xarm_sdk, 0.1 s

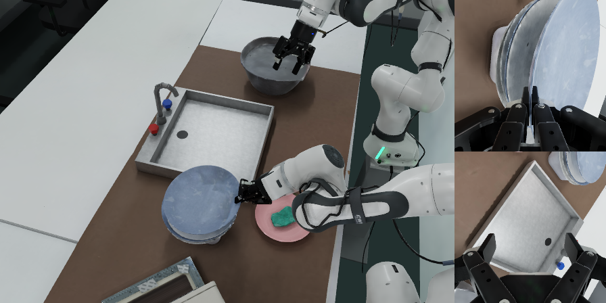R 420 -223 362, 26 46 -85, 65 56 51, 87. L 455 180 183, 67 9 -74, 72 17 67, 5. Camera 301 799 1192, 19 -60 -77, -96 -29 0
right.set_servo_cartesian([419.6, -223.4, 362.1, 149.2, -9.1, 136.2])
right.set_gripper_position(845)
left.set_servo_cartesian([454.7, 179.9, 183.2, 137.6, 2.8, 101.1])
left.set_gripper_position(46)

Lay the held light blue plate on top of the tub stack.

right.set_servo_cartesian([419.5, -223.2, 362.0, 149.2, -9.0, 136.3])
right.set_gripper_position(849)
left.set_servo_cartesian([454.7, 180.3, 183.6, 137.4, 2.6, 101.1])
left.set_gripper_position(0)
